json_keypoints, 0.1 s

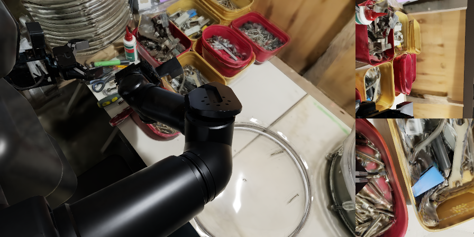R 353 62 50, 26 -14 -95, -23 -97 8, 3. L 261 231 222, 96 -12 -24, -12 -99 1, 107. Camera 167 -280 761, 26 34 -90, 80 -60 0
{"right": {"points": [321.3, 79.6, 164.2, 355.5, 73.6, 48.8, 350.1, 50.9, 50.8]}, "left": {"points": [144.9, 245.0, 249.9, 253.1, 168.1, 222.3, 268.1, 293.8, 220.8]}}

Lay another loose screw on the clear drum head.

{"right": {"points": [325.1, 79.6, 183.2, 360.3, 72.6, 68.2, 355.6, 53.3, 69.7]}, "left": {"points": [144.9, 245.0, 249.9, 253.2, 168.4, 222.3, 268.1, 293.4, 220.8]}}
